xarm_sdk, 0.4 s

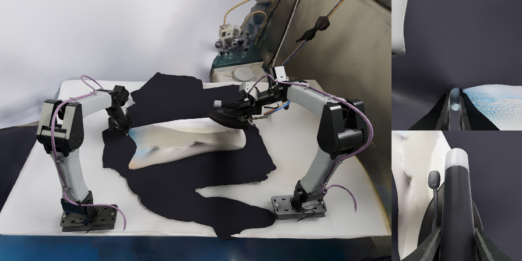R 394 -209 169, 18 77 -61, 97 -22 1, 31. L 371 314 34, -1 0 -100, 23 -97 0, 9. Camera -155 13 869, 53 -3 -85, -5 -100 1
right.set_servo_cartesian([393.9, -209.1, 168.8, 178.8, -52.1, 78.1])
right.set_gripper_position(295)
left.set_servo_cartesian([371.0, 314.0, 34.5, -179.8, 0.6, 13.1])
left.set_gripper_position(83)

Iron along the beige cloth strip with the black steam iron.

right.set_servo_cartesian([385.9, -319.3, 164.1, 193.3, -51.4, 54.6])
right.set_gripper_position(0)
left.set_gripper_position(4)
